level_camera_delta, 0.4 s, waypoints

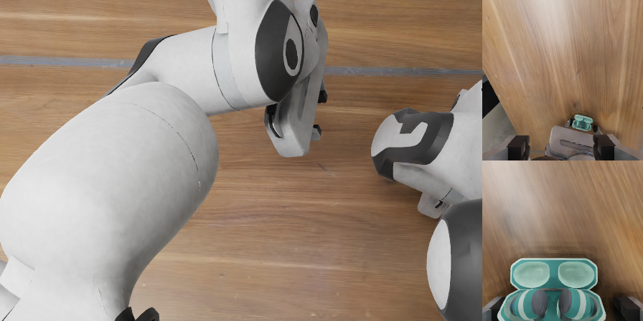R 333 996 381, -3 100 1, 42 0 91, 77. L 105 786 388, 43 88 -22, 21 14 97, 50. Camera 1008, 0 93 37, 100 0 0

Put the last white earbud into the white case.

R501493499500500500501 L500500500500500500501
